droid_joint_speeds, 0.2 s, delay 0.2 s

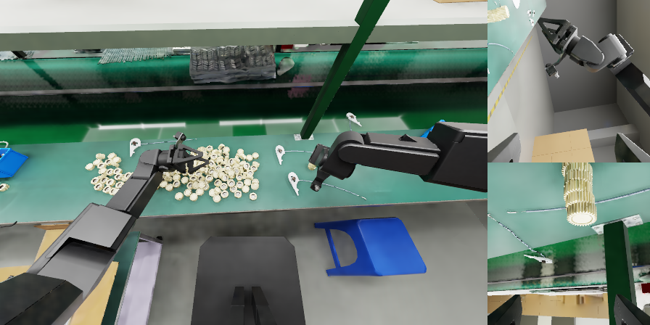R joints -56 44 91 -106 7 74 67, 509 -273 171, 59 -36 -72, 51 86 -2, 59. L joints 12 -28 -20 70 125 -24 -83, 483 159 204, 1 -100 9, -14 8 99, 60. Torso joints 22. Base. Camera 218 24 641, 50 0 -87, 0 -100 0

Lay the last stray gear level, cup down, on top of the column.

[-0.06, 0.01, 0.00, -0.03, 0.00, 0.00, 0.00, 0.40, 0.00, 0.00, 0.00, 0.00, 0.00, 0.00, 0.00, 0.40, 0.000, 0.000, 0.000, 0.00]
